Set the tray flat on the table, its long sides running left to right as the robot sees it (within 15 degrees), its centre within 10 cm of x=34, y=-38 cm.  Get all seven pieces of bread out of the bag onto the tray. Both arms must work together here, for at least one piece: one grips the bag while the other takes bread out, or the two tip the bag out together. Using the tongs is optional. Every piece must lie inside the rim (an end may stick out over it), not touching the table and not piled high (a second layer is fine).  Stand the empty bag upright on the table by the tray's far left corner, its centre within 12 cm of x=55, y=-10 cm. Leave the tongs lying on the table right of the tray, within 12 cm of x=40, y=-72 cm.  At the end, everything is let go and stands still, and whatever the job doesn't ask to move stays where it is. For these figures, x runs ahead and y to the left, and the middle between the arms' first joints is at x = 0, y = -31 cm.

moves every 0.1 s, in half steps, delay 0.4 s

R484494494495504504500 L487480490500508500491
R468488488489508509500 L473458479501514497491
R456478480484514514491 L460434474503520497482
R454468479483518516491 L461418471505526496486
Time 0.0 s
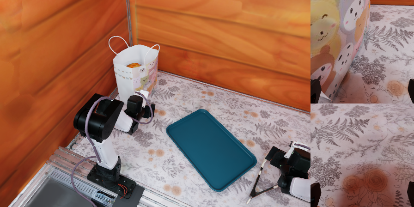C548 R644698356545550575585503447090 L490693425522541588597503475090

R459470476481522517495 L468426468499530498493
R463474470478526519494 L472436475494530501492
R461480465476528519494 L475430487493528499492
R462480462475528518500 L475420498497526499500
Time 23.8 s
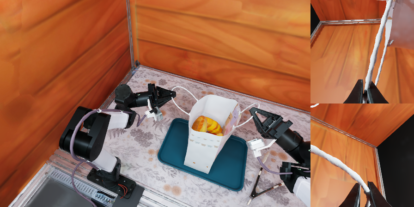C548 R578619353430472566483417446009 L523637386598481505518598508004

R503496501 L499502503489500500496
R503496501 L499502503491500500496
R503478503500502500492 L501486502487500501496
R505462507498502501493 L502472504484500503496
R509438516487504506493 L504448509476502506496
R514420522479506507492 L507428516470504511496
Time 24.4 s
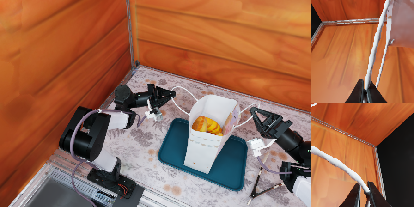C548 R578619353430471566484417446009 L523637386598481505519598509004

R518424531466508513492 L509432520459506516496
R519440540455508517492 L509452520446508521496
R517482545446508521492 L505492515437508525496
R516510546440508522492 L500518511431508528496
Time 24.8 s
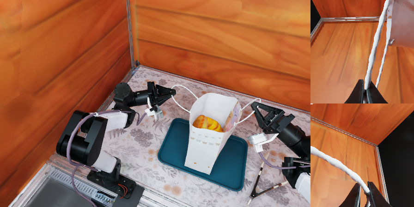C548 R578611356431473567485415450009 L523631387598482507518598503004

R511536545438506523492 L492542506431506528496
R505548541441504524492 L486550502431506528497
R503556538444502522492 L481552497436504528497
R503558536446500521492 L480552494438504527497
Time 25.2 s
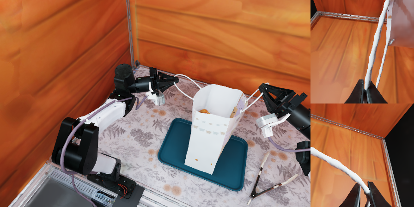C548 R580600361435481573491406468009 L524622389599490507511598484004

R502568534446498521492 L478558490440502526497
R498580531446498521492 L477568486439500525497
R497596528446498521492 L473580483439500525497
R494602527446498521492 L472584482439500525497
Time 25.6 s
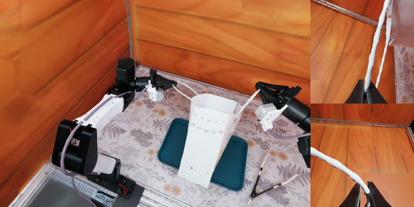C548 R581606366438493578501400492009 L523628390600503506500592460004

R495578518461498515492 L477564486452500519497
R494582516461498515492 L477564486453500516497
R493588514460496518492 L476566484451500517497
R494580511465496515492 L477558488456500515497
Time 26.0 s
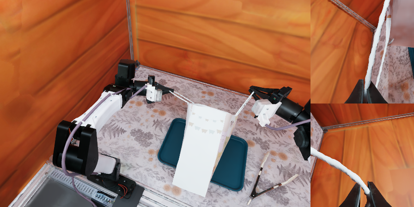C548 R581616371437506578511402517009 L520637389599515505491578438004

R492590508462496517492 L476564484453498516497
R489596505460496518492 L471568480451498517497
R490590502462496517492 L473562479454498516497
R490600502460496518492 L473570479452498515497
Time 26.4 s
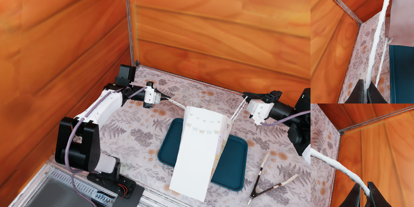C548 R580628375436517575518409536009 L518648388597525501485563424004

R489604500459494520492 L473572479450498515497
R488606499459494520492 L473574479450498515497
R490612498459494520492 L474580481450498515497
R489604496462494519492 L477574482453498512497
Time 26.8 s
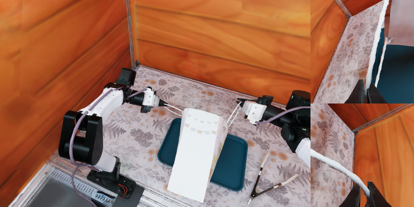C548 R579637377435524572523415548009 L516655387595531498482552416004

R489594494467494519492 L479568483455498511497
R488580492471492519492 L482558484460496509497
R489566490475492518493 L482548484464496507497
R490554487479492516493 L484540483467496506497
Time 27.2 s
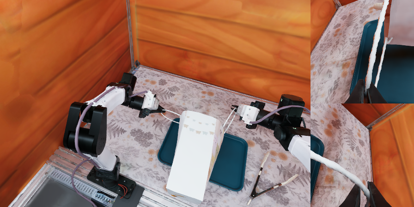C548 R578650380434532568528426561009 L514665386593537493479536409004

R492548486482492514493 L485534487469498505497
R491542484485494515493 L485528487471498504497
R491538484485492515493 L485526487471496504497
R491534484487492515493 L485522485473496503497
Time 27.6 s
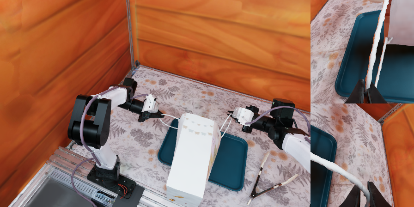C548 R578662382433538564531435570009 L513674386591541489478525406004

R491534484487492515493 L486522484471496504497
R491534484485492515493 L486524484470496502497
R492530482487492515493 L486520484472496501497
R491522480489492514493 L486516484474496500497
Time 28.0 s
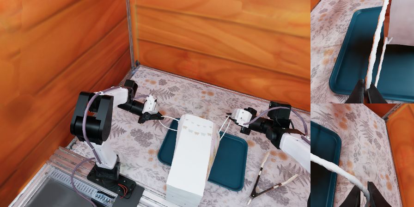C548 R578666382433539563532438572008 L513677386590542488477522405004

R491516480490492513493 L486510484476496500497
R491516480490492513493 L486510484476496500497
R491514480490492513493 L486510484476496500497
R491514480490492513493 L488510483476496500497
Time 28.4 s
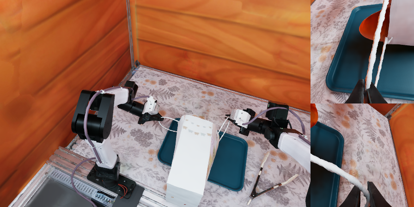C548 R578668383433540562532440573008 L512679386589543487477519405004

R491512480492492512493 L488506483476496500497
R492506482495492513493 L489502485480496498497
R493500484499492512493 L491498489482496499497
R494498485498492510493 L492496491481496497497
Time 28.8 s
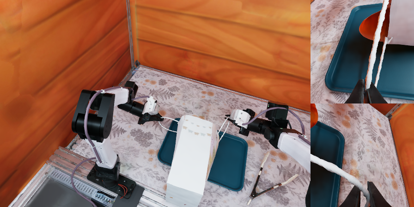C548 R578669382433541562533442574008 L512680386589543486477517404004

R494496485498492510493 L492496491483496496497
R494494487500492509493 L492496491483496496497
R494494487500492509493 L492494491483496496497
R494494487500492509493 L492494491483496496497
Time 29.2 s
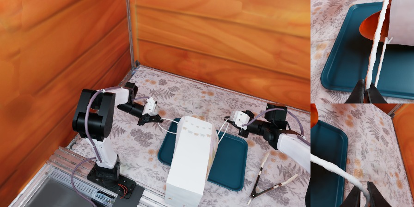C548 R578671382432541561533443575008 L512680385589543485476516404004

R496512491492492512493 L492506492476496500497
R498530496485492515493 L494520496469496503497
R500546500476494519493 L494528496459496507497
R502546504472494521493 L496524500456494508497
R502532505472494521493 L496510502458494508497
R504522505472494521493 L498502501456494508497
R505518496472494521493 L499496494456494508497
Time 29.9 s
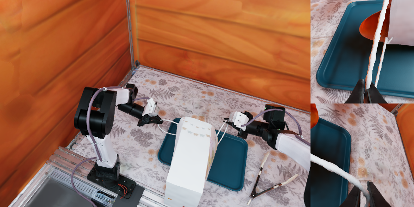C548 R577675382432543559534448578008 L512684385588544483476510403004

R506518489470496522493 L501496487454494509497
R508516483470496522493 L502492484454494509497
R510512483470496522493 L504490483456494510497
R511508480472496521493 L506486480456494510497
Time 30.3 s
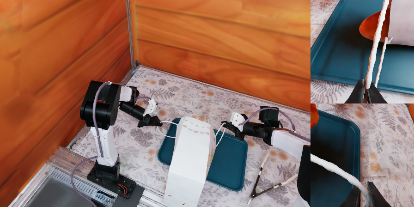C548 R577684384429547553537460584008 L511689386586546477476497403004

R511506475475498522493 L507486477458494510497
R513502470476498519493 L508484474460494509497
R513498470478498519493 L508482473462494508497
R510492474482498519493 L506482478466492506497
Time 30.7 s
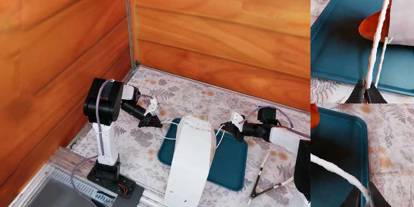C548 R578688384427549547538472588008 L512691385584547472477484404004

R510490478484498518493 L505480481466492506497
R508490479484498518493 L505480481466492506497
R509490481482496519493 L505480481466492506497
R509490481484496518493 L506478484466492506497
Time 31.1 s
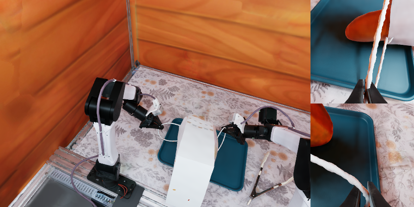C548 R579690381425551543539482590008 L513691383582548468477475406004

R508488483486498517493 L505478487467492506497
R508486483488498516493 L504478489469494505497
R507484486489498516493 L502478490471494504497
R506484489491498515493 L501478493473494503497
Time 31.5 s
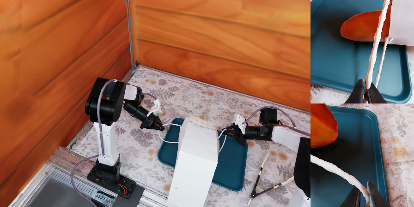C548 R580692380424551540540488591008 L514691381581547465479469407004

R504484489493498514493 L500480491475494502497
R504484489493498514493 L500482491476494504497
R505484491495498513493 L501482493477494503497
R505482491495498513493 L501482493477494503497
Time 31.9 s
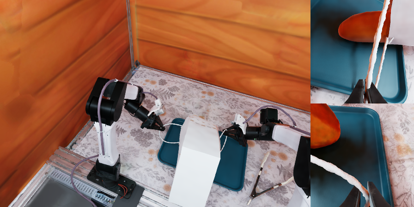C548 R581692379423552538540492591008 L514690381580547464479465409004

R505482491495498513493 L501482493477494503497
R505484491497498512493 L499484494479494503497
R503486492497496512493 L499486492479494503497
R503486492499496512493 L499488494481494502497
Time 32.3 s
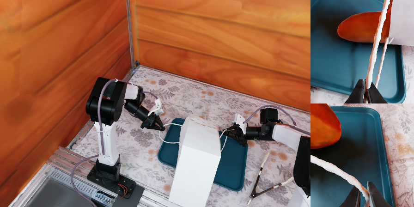C548 R581692379423552537540494591008 L514690380580547463479464409004

R504484494499498512493 L499488494481494502497
R503484492500498511493 L499488494483494501497
R504484494500498511493 L499488494483494501497
R504484494500498511493 L499488494483494501497
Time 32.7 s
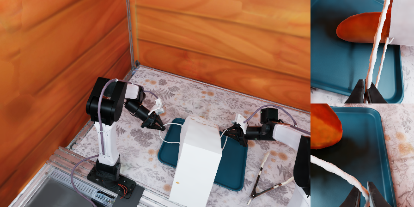C548 R581692378423552536540496591008 L515689380580547462480462410004

R503484492500498511493 L499488494483494501497
R504484494500498511493 L499488494483494501497
R504484494500498511493 L499488494483494501497
R504484494500498511493 L499488494483494501497
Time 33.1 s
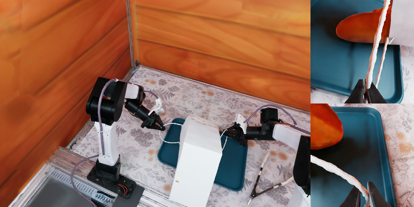C548 R581692378423552536540496591008 L515689380580547462480462410004

R504484494500498511493 L499488494483494501497
R504484494500498511493 L499488494483494501497
R502484495500498511493 L498488495483494501497
R502484495500498511493 L499488494483494501497
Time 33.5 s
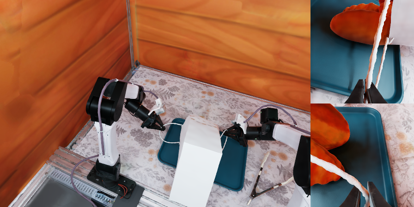C548 R581692378423552536540496591008 L515689380580547462480462410004

R502484495500498511493 L499488494483494501497
R502484495502498510493 L498488495483494501497
R502484495502498510493 L498488495483494501497
R502484495502498510493 L499488494483494501497
